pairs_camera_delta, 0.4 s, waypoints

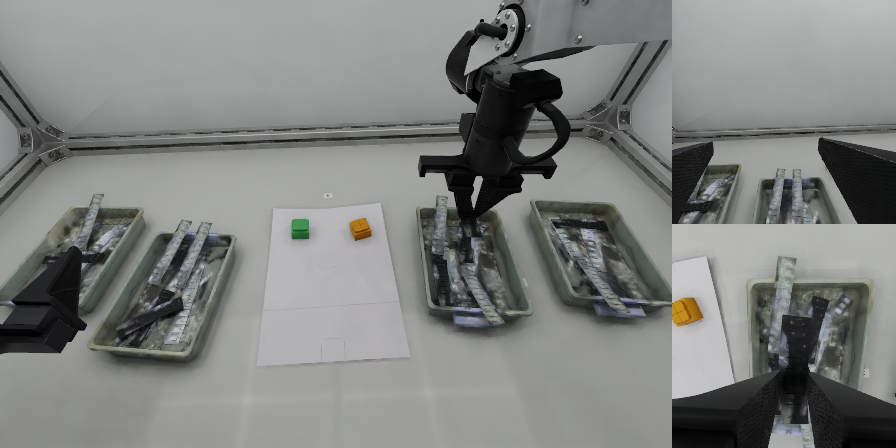R 195 -18 481, 3 69 72, 100 2 -7, 21. L -304 33 324, 3 -73 68, 100 0 -4, 88. Camera 456, -3 -68 -73

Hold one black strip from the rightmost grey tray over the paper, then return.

R: position x=-131 y=-7 z=-36 rotation rx=+1.0 ry=+0.0 rz=+0.8 grip=-10 | L: position x=+0 y=+0 z=+0 rotation rx=+0.1 ry=+0.0 rz=+0.0
